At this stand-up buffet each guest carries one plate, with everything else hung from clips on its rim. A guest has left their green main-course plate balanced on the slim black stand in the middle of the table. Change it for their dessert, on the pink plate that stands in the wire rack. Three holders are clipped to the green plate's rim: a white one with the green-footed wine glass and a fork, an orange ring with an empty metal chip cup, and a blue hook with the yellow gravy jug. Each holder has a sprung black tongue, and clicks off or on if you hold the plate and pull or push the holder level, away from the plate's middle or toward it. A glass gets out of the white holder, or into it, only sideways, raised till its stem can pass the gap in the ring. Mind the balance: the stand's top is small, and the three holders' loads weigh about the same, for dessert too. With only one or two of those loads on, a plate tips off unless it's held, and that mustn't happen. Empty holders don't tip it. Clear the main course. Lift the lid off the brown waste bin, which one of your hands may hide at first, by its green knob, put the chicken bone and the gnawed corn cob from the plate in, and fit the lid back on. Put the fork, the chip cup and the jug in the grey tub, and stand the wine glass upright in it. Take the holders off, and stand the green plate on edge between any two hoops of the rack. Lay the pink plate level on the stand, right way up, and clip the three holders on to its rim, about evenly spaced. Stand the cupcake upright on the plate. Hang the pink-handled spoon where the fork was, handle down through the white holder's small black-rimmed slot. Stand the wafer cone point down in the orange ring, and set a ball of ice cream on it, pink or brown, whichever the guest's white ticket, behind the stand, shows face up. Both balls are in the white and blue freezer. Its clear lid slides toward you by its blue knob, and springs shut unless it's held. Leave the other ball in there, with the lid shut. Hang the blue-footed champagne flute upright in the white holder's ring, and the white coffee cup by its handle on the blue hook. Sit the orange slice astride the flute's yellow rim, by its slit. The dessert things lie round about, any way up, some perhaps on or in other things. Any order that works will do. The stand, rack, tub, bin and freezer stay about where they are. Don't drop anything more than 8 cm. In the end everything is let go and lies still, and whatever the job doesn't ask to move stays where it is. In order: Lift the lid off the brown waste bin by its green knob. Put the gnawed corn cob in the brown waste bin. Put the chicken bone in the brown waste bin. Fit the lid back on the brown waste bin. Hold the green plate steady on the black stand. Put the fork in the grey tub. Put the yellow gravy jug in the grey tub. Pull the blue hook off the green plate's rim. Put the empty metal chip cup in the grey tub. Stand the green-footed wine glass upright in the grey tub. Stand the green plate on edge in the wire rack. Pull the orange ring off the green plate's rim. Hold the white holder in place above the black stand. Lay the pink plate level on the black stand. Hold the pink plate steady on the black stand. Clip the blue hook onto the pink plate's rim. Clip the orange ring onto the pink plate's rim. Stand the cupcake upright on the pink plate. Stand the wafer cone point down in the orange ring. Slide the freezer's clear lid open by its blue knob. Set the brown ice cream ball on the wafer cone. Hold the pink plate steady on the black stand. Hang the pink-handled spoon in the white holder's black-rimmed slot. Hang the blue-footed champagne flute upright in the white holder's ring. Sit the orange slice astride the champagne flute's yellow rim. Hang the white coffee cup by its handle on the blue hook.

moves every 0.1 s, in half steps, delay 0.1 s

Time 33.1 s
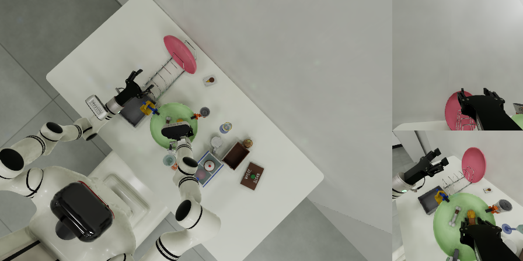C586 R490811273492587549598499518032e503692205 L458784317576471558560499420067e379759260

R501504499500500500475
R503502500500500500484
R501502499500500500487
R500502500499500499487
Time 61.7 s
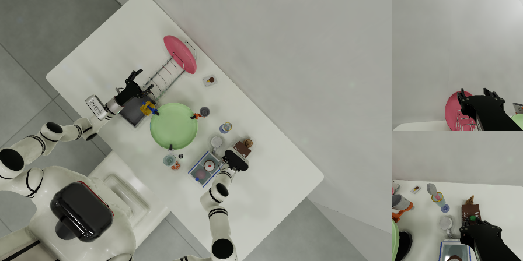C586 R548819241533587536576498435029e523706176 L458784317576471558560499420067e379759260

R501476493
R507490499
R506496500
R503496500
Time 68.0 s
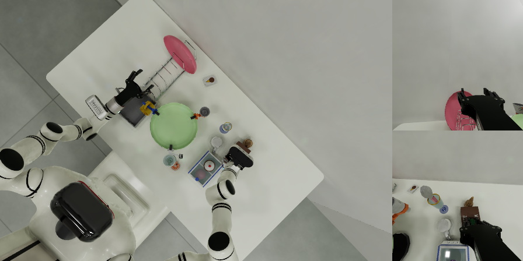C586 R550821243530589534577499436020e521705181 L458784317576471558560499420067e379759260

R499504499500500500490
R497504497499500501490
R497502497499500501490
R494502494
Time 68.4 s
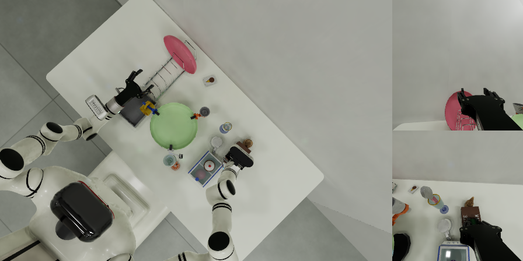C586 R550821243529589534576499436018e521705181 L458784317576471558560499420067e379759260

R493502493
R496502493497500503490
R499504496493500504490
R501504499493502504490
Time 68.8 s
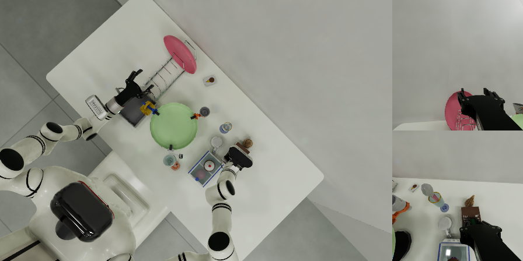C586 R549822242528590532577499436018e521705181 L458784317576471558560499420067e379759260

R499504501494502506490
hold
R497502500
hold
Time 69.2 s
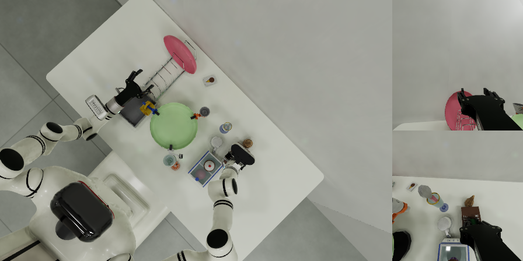C586 R550822242526592529577499436018e521705183 L458784317576471558560499420067e379759260

hold
hold
hold
hold
hold
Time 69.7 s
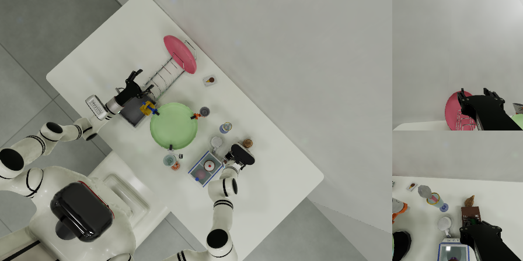C586 R550822242526592529576499436018e521705183 L458784317576471558560499420067e378759261

R499502499500500500514 L507496490497502506468
R499502499500500500512 L517492480494506514468
R496486496500500500508 L524486470489510523479
R496468493 L528484463486512531500
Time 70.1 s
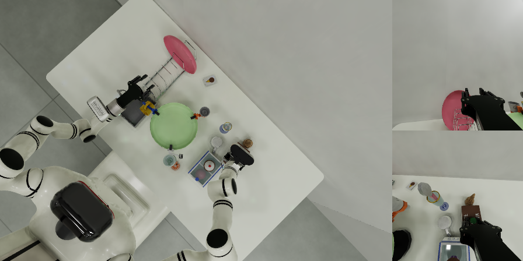C586 R548822241525592529576499436028e521705183 L462782313580478556558501418038e370755267

R482452504503494503500 L531482458484514533500
R466446514503490508500 L531482460486512531500
R477462514503494506500 L518490476490506518500
R475474520504494507492 L514492480490506516500
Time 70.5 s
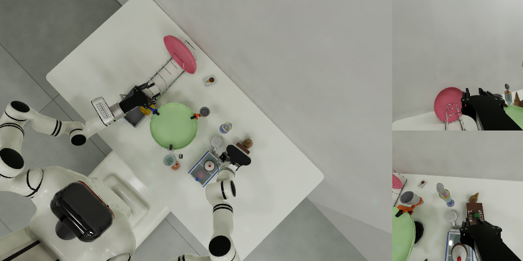C586 R542815242520593530580503439028e522699181 L469779305587500550550506414036e357745276

R456476530504488513492 L518492476490508521500
R446474537504488516495 L525484469489508520500
R451478530501490516500 L525486472490508521500
R446478531503488517500e503520492 L527486467487510521500
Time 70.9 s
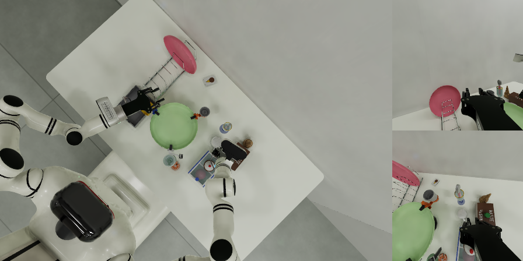C586 R532810248508594534584512448021e522698179 L473777299588517545544508411036e356740281

R445480533503488517500e503524494 L525484469489508520500
R445484527501488516500 L524488467490508521500
R442482530501486516500 L523494466492508523500
R442480533503486517500 L521494467493510521500
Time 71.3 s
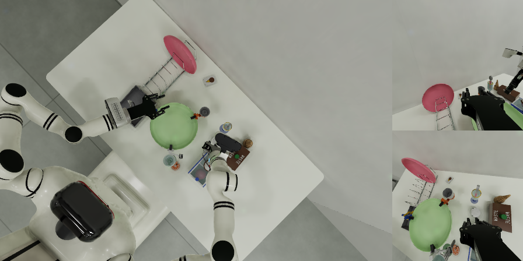C586 R520806255493593535588523457021e522702179 L478775292586534538537509408036e364733289

R441486534501486518500 L521500459492512523500
R438494534501486518500 L520506455493512527500
R452498526501490513500 L516504462494510520500
R479498513 L511514458496512521500
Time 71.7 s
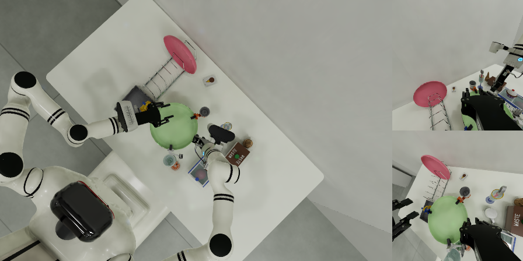C586 R506804262477591535588535468021e521707183 L482776282581552528527508404036e378722296

R499498504e499510501 L510528448494514528500
R504498504e499508499 L511516460496510518500
R504502499 L508518463497510517500
R504500499 L506534446496514527500
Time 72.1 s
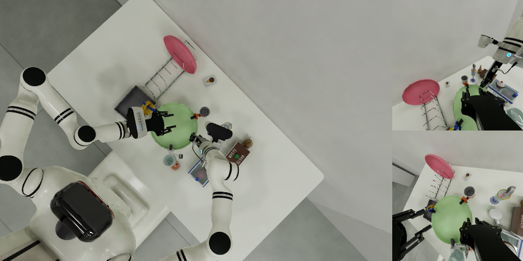C586 R506803262476590535588536469021e520708184 L483780275574564520519509402036e388716297

R506500500 L508524452497512520500
R506498503 L508524452496512518500
R506498503 L507534445496514527500
L507524453494512520500
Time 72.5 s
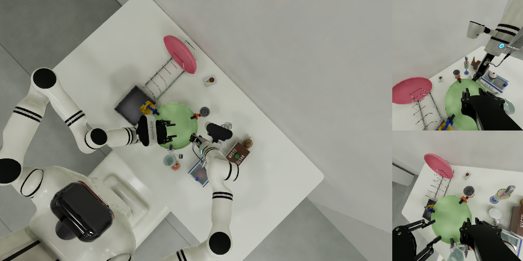C586 R506803262476591535588535468021e520708184 L484788264562578511507509401036e401709295

L507522450494512520500
L506532446494512525500
L508524449494512520500
L504520459496510516500
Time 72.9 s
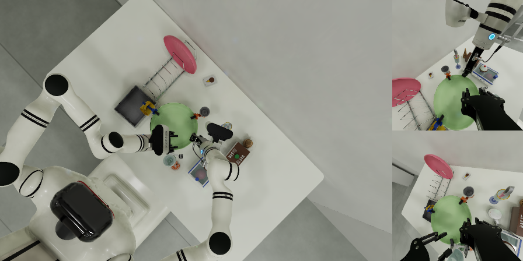C586 R506803262477591535588535468021e520708184 L485792255552585505498506400036e410705291

L503522463497508517500
L504520462496508516500
L503516469496506513500
L504512476497504508500
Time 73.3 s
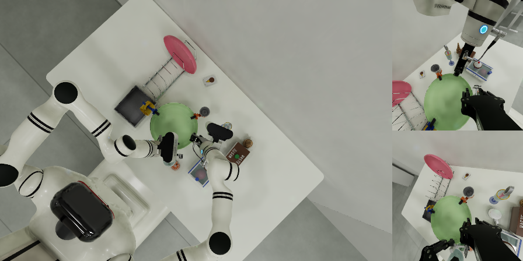C586 R506803262477591535588535468021e520708184 L486797249542591500492504400036e417703286

L504506484
L501504487499504504500
L501506487499504507500
L503506483497502506500
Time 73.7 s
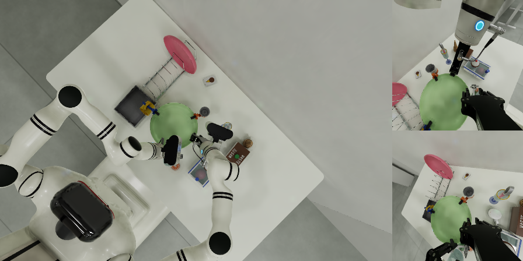C586 R506803262477591535588535468021e520708184 L486798246538593498489502401036e420704284

L501508484497502506500
L500508486500504506500
L501506487
L501502490
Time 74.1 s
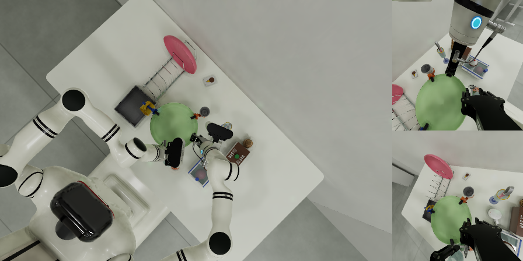C586 R506803262477591535588535468021e520708184 L487800244534594497487501401036e422704282

hold
hold
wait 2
R497512506
R494520508
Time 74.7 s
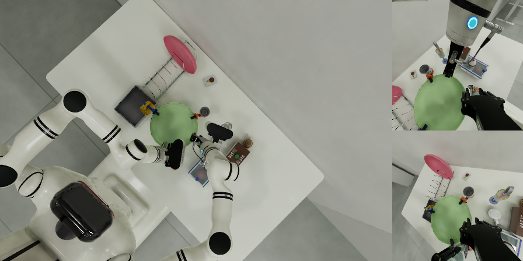C586 R507804263477591535588535468021e520709184 L487800243534594497487501401036e423704281

R490518507
R492516506
R494516506
R493516504
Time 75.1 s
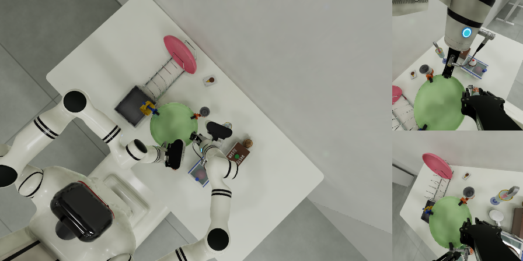C586 R506807264477591535588535468021e519711186 L487800243534594497487501401036e423704281

R493514504
R494512503
R494510503
R494510503499500501487
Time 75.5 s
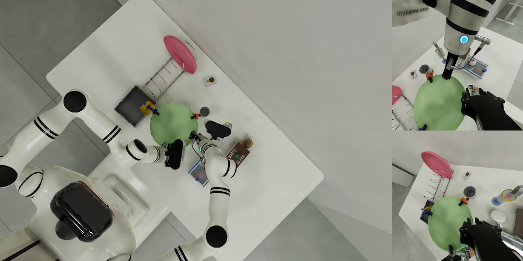C586 R505809265477591535588535468021e518713187 L487800243534594497487501401036e423704281

R494510503499500501487
R493506501501500501484
R493502501501500501491
hold
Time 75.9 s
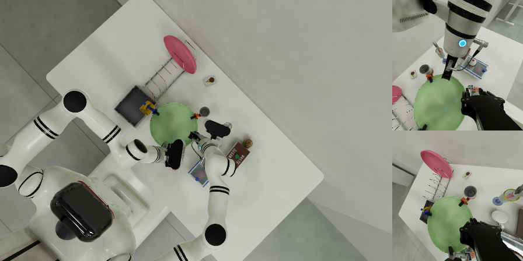C586 R505810265476590536588535468004e517714188 L487800243534594497487501401036e423704281

hold
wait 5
L507512499499502501500
L516524496
L516530496
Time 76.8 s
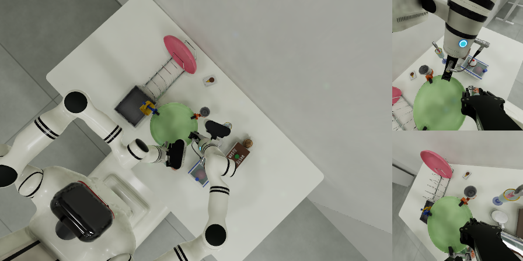C586 R505810265476590536588536468004e517714187 L488801243534594496486501401036e423705280

L510532496499500501500
L506522500
L501514499
L501508499500502500487
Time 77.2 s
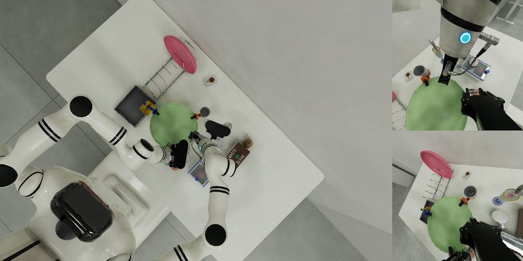C586 R505810265476590536588536468004e517714187 L490806242533594496487500401036e425709278

L501506501500502500487
L501504501500500500476
L500504500499500501483
L499502499499500501489
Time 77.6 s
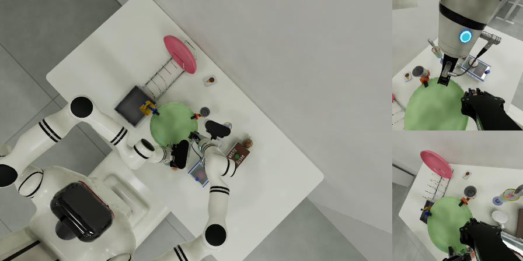C586 R505810265476590536588536468004e517714187 L491807242533594495486500401019e425709278

L497502500500500500489
L497502500500500500489
L497496500
L497490500
